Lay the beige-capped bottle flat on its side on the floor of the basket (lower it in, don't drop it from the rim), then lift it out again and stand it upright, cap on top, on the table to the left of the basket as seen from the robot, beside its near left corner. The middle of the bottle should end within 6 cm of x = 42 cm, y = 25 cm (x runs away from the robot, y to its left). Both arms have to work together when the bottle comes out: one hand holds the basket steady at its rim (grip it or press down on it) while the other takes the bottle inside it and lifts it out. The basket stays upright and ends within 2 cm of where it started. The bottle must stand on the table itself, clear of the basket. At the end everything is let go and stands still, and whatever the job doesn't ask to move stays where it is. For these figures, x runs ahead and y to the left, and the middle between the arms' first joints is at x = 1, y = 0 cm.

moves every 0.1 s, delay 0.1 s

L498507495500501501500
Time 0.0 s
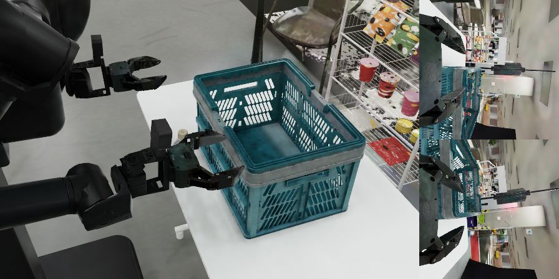C539 R520666444592506539538508408095e390637379 L473668538596499527527495404094e337632518

L496515491500503502500
L493528483500506504500
L491536478501507504500
L490547473501509506500
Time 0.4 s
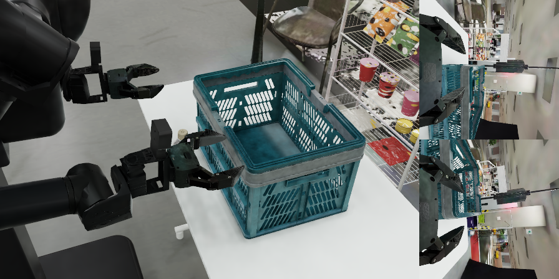C539 R520666444592506539538508408095e390637379 L471675533598502521522496402094e338632518

L491553470501511507500e511510509
L493555469501512508500e515512510
L494555470501512508500
L496546474501510506500
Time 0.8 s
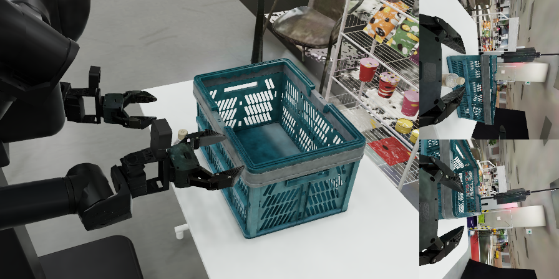C539 R520666444592506539538508408095e390637379 L468696521599511506506499400094e342636520

L498540479501509506500
L501528485500506504500
L501520490500504503500
L501509494
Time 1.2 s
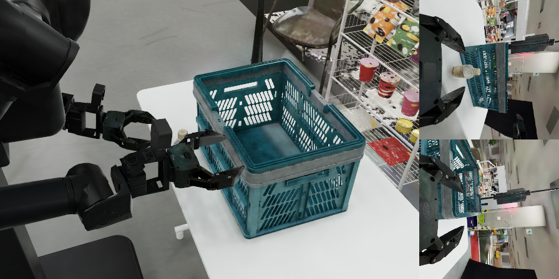C539 R520666444592506539538508408095e390637379 L467711513598518495495500400094e348640521

L501503498
hold
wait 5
L507505499500500499500
L514509498500500498500
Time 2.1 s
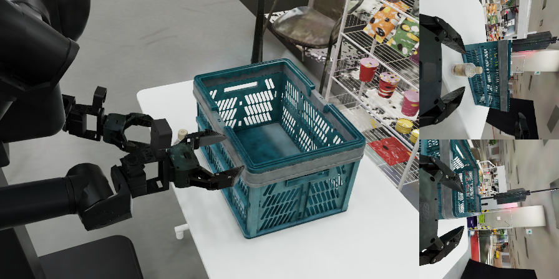C539 R520666444592506539538508408095e390637379 L467713512598519494494500400094e350642520

L529516498500501496500
L540524498500501495500
L536520499500500495500
L526515499e546515502
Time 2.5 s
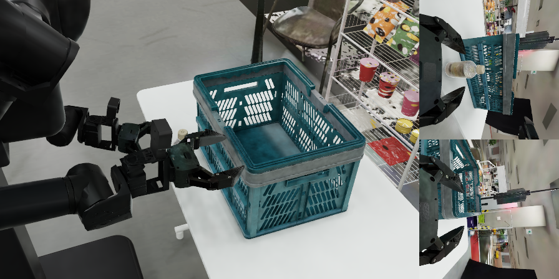C539 R520666444592506539538508408095e390637379 L479720511599513493493500400094e364650518

L516513500e534509506
L513508500501501499500
L508506501500500499460
L506504500500500499460
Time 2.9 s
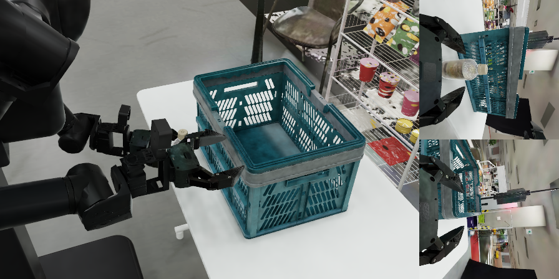C539 R520666444592506539538508408095e390637379 L486724510599511493493500400092e378654518

L503502501500500499460
L501501501500500500460
L500500501500500500473e500500505
L499500501500500500479
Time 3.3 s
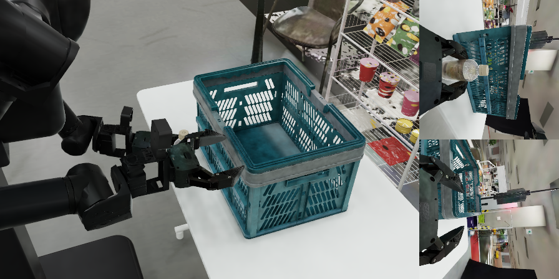C539 R520666444592506539538508408095e390637379 L487725510599510493493500400053e382655517

L499500501500500500480
L500500501500499500482
L500500501500499500482
L500500501500500500482
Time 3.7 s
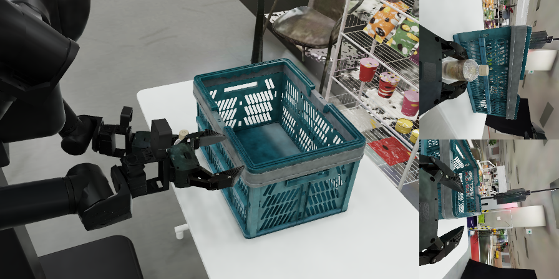C539 R520666444592506539538508408095e390637379 L487725510599510493493500400050e382655517

hold
hold
hold
hold
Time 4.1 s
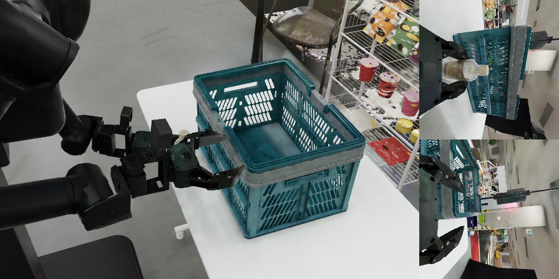C539 R520666444592506539538508408095e390637379 L487725510599510493493500400050e380654518

L498491500
L497482499501500501490
Re512499481 L495463496
Re516499475 L496449494500500500490
R499500503 L496436494501499500490
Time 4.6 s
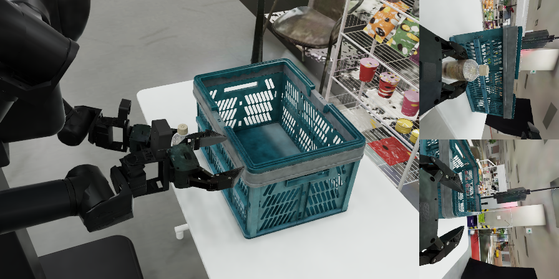C539 R521666443592506538538508408095e392637376 L485717510599514493493501400050e368650524

L496430493502500501490
Re516498479 L499427493502500501490e465469530
Re519498475 L502427496502500501490e474471529
L506429495502501502490
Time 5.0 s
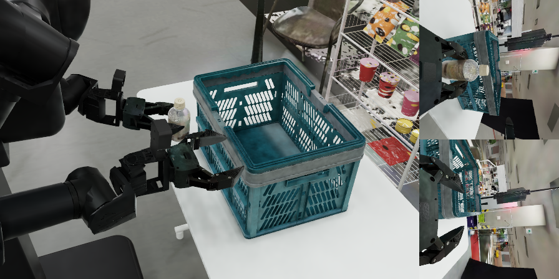C539 R521666443592505538538508408095e395636372 L484692509598518495494505400050e351639535

L508431497502501502490
L516434499503501502490
Re512498486 L521439501504501503490
Re512498486 L533446505505502504490
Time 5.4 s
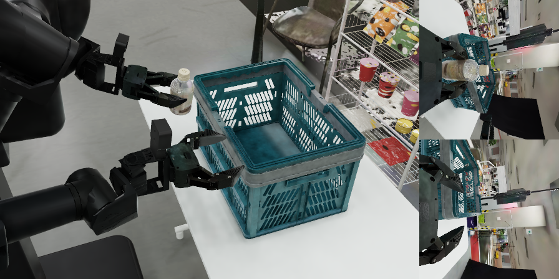C539 R520666444592506538538508408095e397636369 L488669508596526495492508401050e349633543

L542453507506503504490
L553466510507504504490
L559478512507504505490
L559493515510506507490
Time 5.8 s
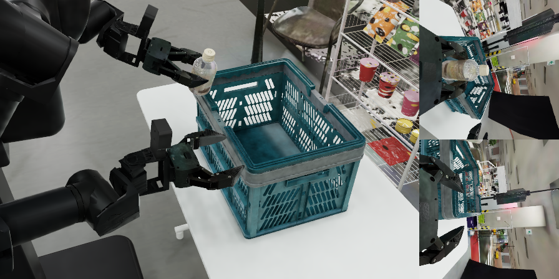C539 R520666444592505539538508408095e399636367 L504658511592538492486516402050e368640547

L556501514512509508490
R500499501498497501500 L547513514514512511490
R500498502495495501500e510493483 L541518513516514513490
R501495502491491501500 L530524514518515514490
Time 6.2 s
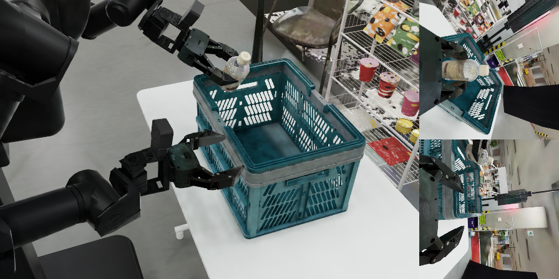C539 R520667444591507541541507409095e401635364 L524663516583554487467528410050e398640555

R501495503489488503500 L524525512518516513490
R501493503487485503500 L516529510517517514490
R500493505485483503500 L512530510517516513490
R501493505484482503500 L508531510518516513490
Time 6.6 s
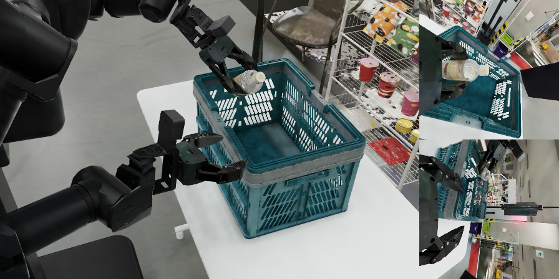C539 R520666446581520555557494418095e409628352 L531675519566574484440538430050e418626564

R501493505484482503500 L504533508518517514490
R502493505484482503500 L503533506517518513490
R502493505485482502500 L503535506517518513490
R503494505485483502500 L500541507517517514490
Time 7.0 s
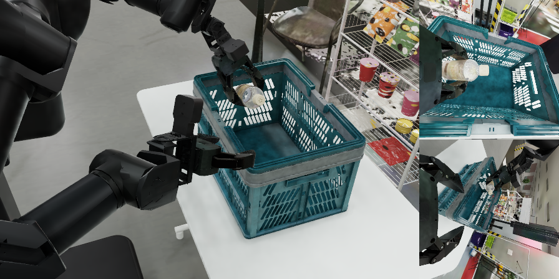C539 R519666448562540568578482439095e425619341 L532690522545588490418537457050e433615564

R503497505484483503500 L500543507516517514490
R503495506484482502500 L498551507515517515490
R504496505485482502500 L497556507515517516490
R501500506485482503500 L495554505512513514490
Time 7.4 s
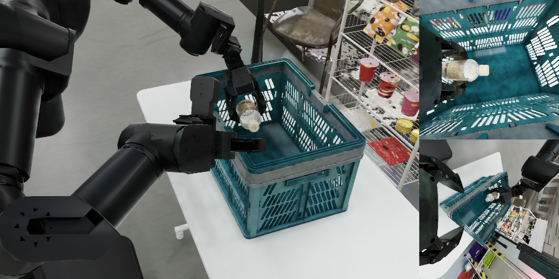C539 R519666450541559570591477466095e444611338 L530710524524597501404523487050e445612553

R503502504484483503500 L495548505508509510490
R503502505484482503468 L494539503505505508490
R504503505484482502468 L493533501503503506490
R504504506485483502472 L497523500501501504490
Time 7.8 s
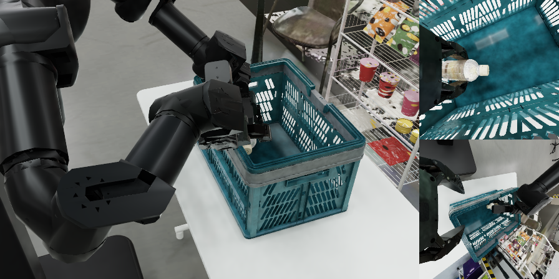C539 R518668452518576562598479498085e463607343 L528728524510599508401510501050e452618537

R502506507485483503485 L496519501
R503506506487485503500 L497513500500500502490
R503506505490488502500 L498510498
R503506503493492501500 L500506498
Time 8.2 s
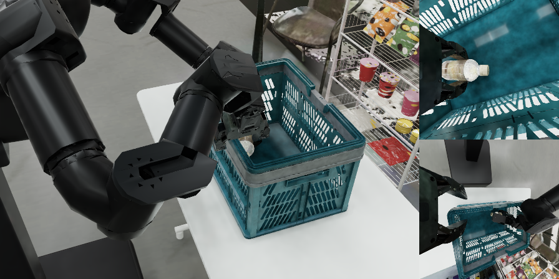C539 R518671453501588547596486524063e475609352 L527735525506599509400506502050e453621529

R501505503495494501500 L499504499
R501502501497497501500 L499503499
L499503499
L498502499
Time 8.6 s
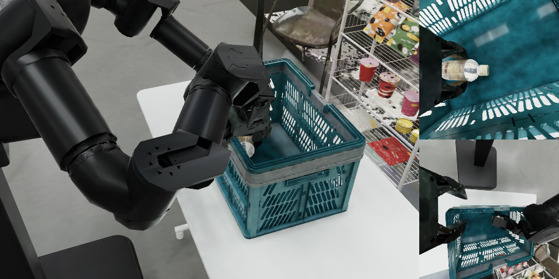C539 R518673454496591542594489532063e479609356 L527736524506599509400506502050e453622527

L498502499
L498502499e499503497
L499502499
L498502499
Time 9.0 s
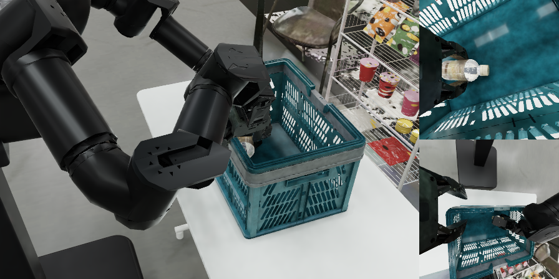C539 R518673454496591542594489532063e480609356 L527736524507599509400506502050e453622527

L498501499
L498501499
hold
hold
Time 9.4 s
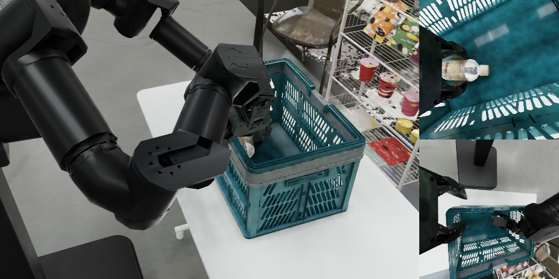C539 R518673454496591542594489532063e480609357 L527737524507599509400506502050e453622526

R500506502 L499500499500500501534
R500512503 L499499499500500501534
R499519504 L500498499500500500530
R499524504500499500500 L502495499500500500515
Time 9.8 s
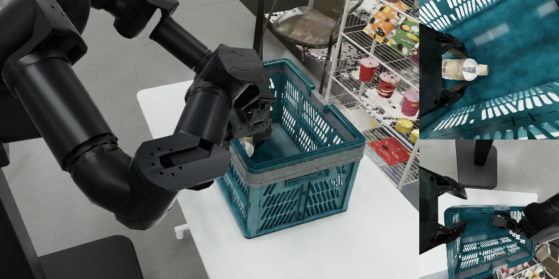C539 R518676455497591542594489532063e480610357 L526737524505599509400505502074e453622527

R498524504 L503487501500500500505
R498522503 L504480501
R499516502 L505475501
R499513502 L505473499
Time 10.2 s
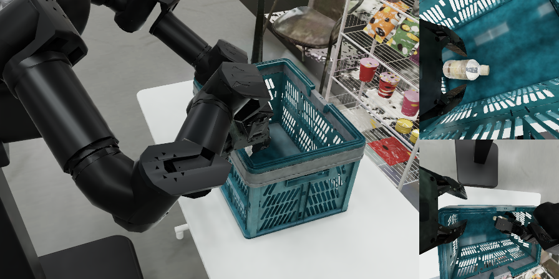C539 R518684457496591542594489532063e479613359 L525733524505599509400504502084e452620532

R499508501500500499460 L505478499
R498505501500500499460 L504484499
R499502501500500500460 L503491499e497500506
R499501500500500500472 L504494500e498502503
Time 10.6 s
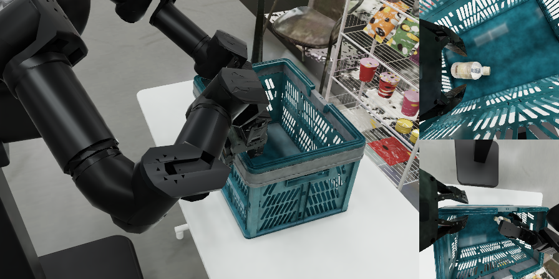C539 R518687457497591541594488532031e478615360 L526726524505599509400505502084e452617538

R500500500500500500483 L502498499
R499500500500500501492 L502498500
R499500500500500501492 L502498500
R499500499500500500492 L502498500
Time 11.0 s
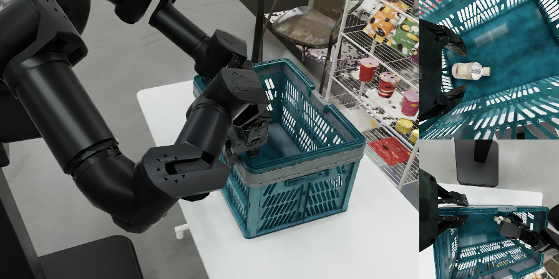C539 R518687457497591541594488532018e479615360 L526725524505599509400505502084e452618538

L502498500
L501499500
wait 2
L500507500501501499500
L499515499502501499500
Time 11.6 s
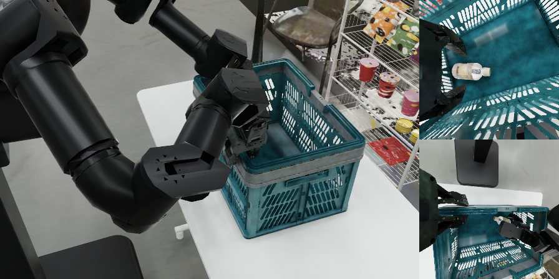C539 R518687457497591542594488532018e478615360 L527725524506599509400505502084e452618537

L496522498502501501500
L496524497502501501500
L498519500
L498516500
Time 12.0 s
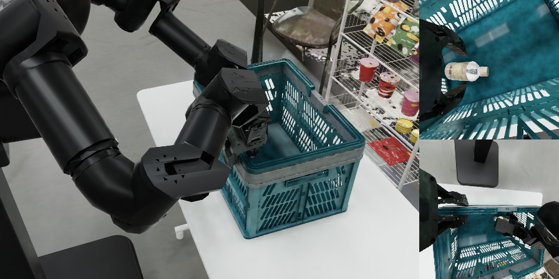C539 R518687457497591542594488532018e478615360 L526733523506599511400505504084e452621531

L500510501501500500460
L499508500501500500460
L499505499501501500460
L499503499500501500470
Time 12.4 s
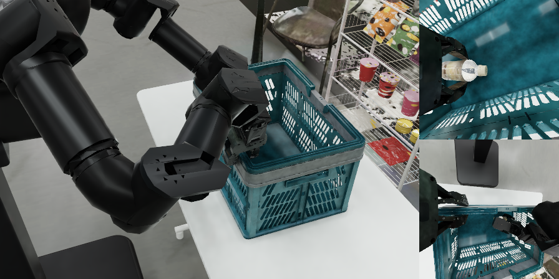C539 R518687457497591542594488532018e478615360 L526736523506599512400505504058e452623526

L498502500500500500479
L498502500500500500480
L498502500500500500481
L498502500500500500481
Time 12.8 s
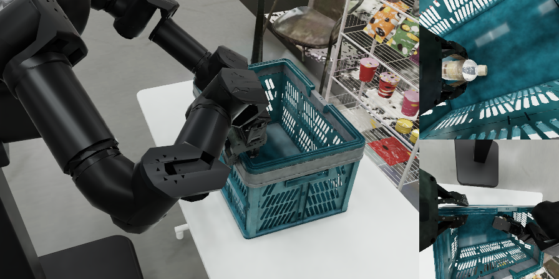C539 R518687457497591542594488532018e478615360 L526736523506599512400506505052e452623526

L498502500
L498502500
L498502500
L498502500
L500492501500500499490
L503483502500500498490
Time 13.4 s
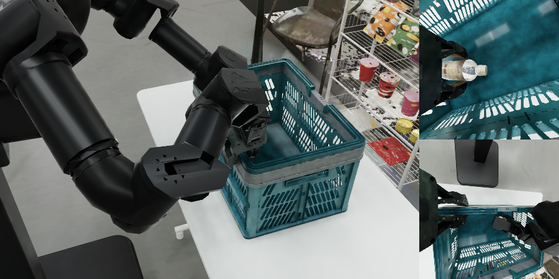C539 R518687457497591542594488532018e478615360 L526736523506599512400506505051e452622528

L509464503499499494490
L514450502498497491490
L516438501495495488490
L517431499491493485490
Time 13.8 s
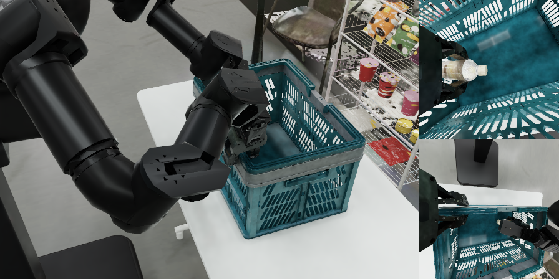C539 R518687457497591542594488532018e478615360 L529721525514598511401514500051e449617543

L518428500487489482490
L518428501484487481490e468496538
L516434499482486481490e466505530
L513441500481485482490
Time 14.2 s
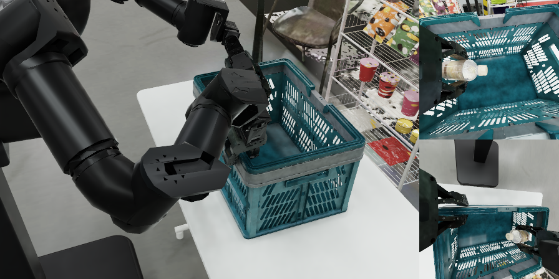C539 R518687457497591542594488532018e478615360 L536693526538593497409536479051e438613560

L508446501481485482490
L506448504482485482490
L497455508483484483490
L491458512484484482490
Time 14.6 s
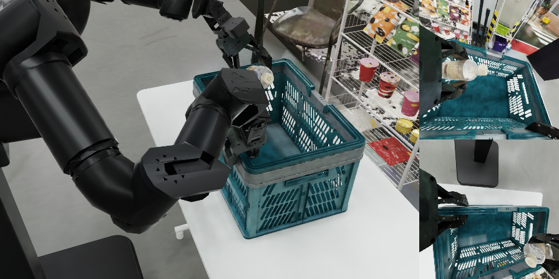C539 R518687457497591542594488532018e478615360 L539672528562577486428548449051e423618567

L478466518485483482490
L469471523485481482490
L458481527487481484490
L452486530489481485490
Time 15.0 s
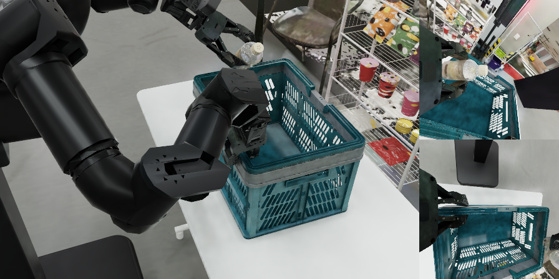C539 R518687457497591542594488532018e478615360 L530658536583555491458549424051e400627568

L445496534491482487490
L440502535493483488490
L437511536494483490490e413494465
L436515535493483490490e421490456
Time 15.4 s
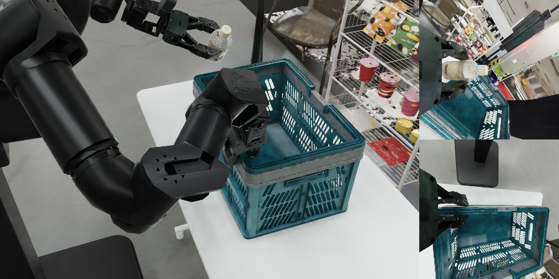C539 R518687457497591542594488532018e478615360 L508655550593537508489545411051e367630560

L438524534491482490490
L440531534491482490490
L452545526489484490490
L463554519487486490490
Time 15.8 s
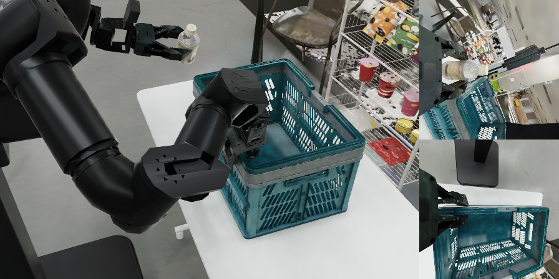C539 R518687457497591542594488532018e478615360 L486664562594522526518532407051e343628541

L483564506486491491490
L499567498487494491490
L508568493489497493490
L509568492491497494490
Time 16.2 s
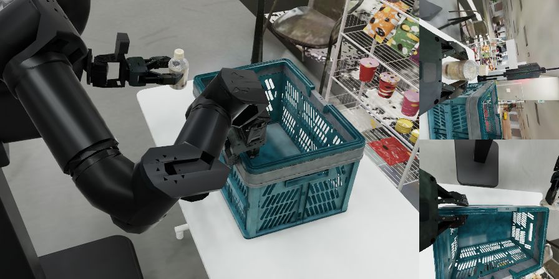C539 R518687457497591542594488532018e478615360 L479689564593515534532511406051e347638527

L509560493493498496490
L509554492495499497490
L507541496498499498490
L506536495e538513504
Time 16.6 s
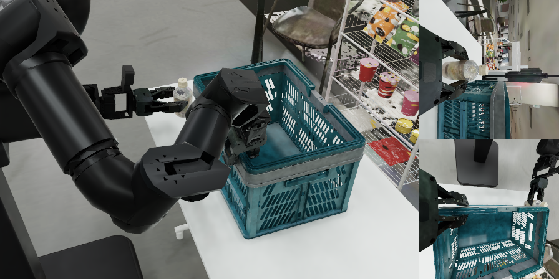C539 R518687457497591542594488532018e478615360 L482712561593513534534501406051e364649521

L505525497499499500490e531508508
L505519498
L503512499
L503510498
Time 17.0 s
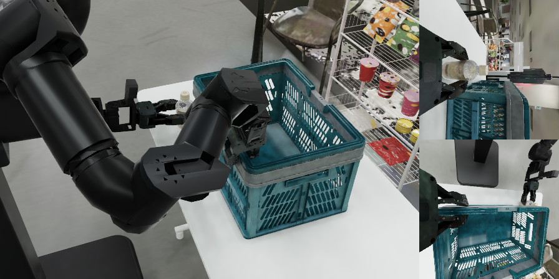C539 R518687457497591542594488532018e478615360 L483722560593513535535500406051e376653521

L502506498
L502503499e513501506
L501503499e508500506
L502503498
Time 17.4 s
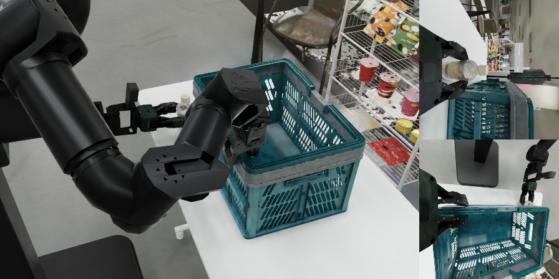C539 R518687457497591542594488532018e478615360 L484724560593512536536500407051e380654521

L500502499
L500502498
L500502498
L499502499
